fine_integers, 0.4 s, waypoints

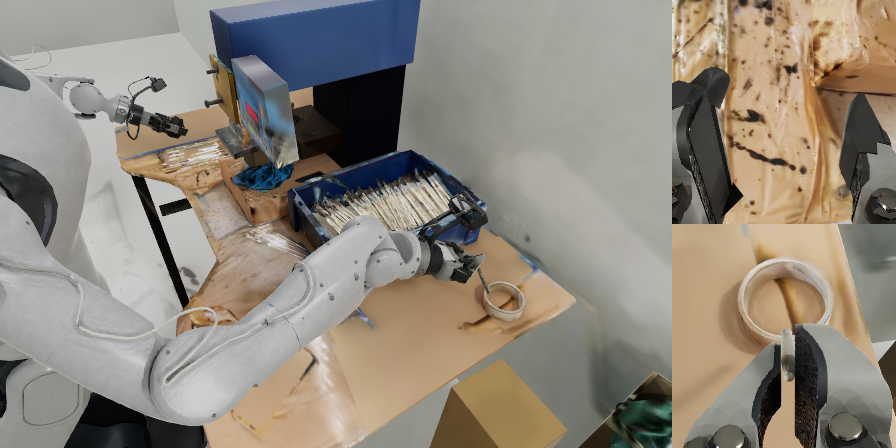R 702 -349 175, 90 -14 -42, -15 -99 0, 5. L 330 484 152, 84 -16 -51, 4 -94 35, 41. Camera 212 -709 751, 35 67 -66, 88 -47 0
70158,-34860,17508,25716,-1930,16410,464,32951,48411,15170,24890,2956,13552,4140

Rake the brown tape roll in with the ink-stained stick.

72311,-35116,17439,25884,-1997,16280,0,33655,49855,14513,25519,2797,12950,4212
